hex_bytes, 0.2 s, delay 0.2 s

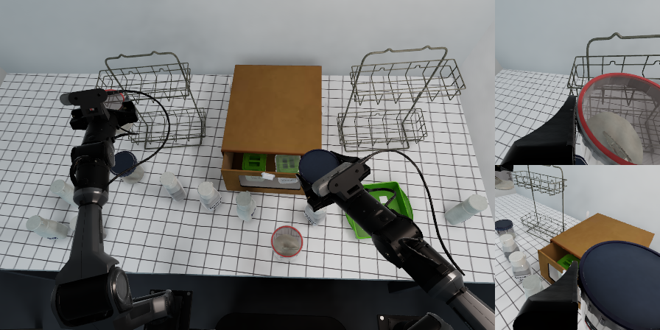R 99 615 299, -49 34 80, 84 -5 54, 84. L -397 581 480, -24 37 90, 97 11 21, 85. Camera 915, -8 89 45, 100 9 0

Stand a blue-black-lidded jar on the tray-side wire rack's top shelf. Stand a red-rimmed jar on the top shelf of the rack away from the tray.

971A328D56C980884B8F88B589585C7A680780D8E4
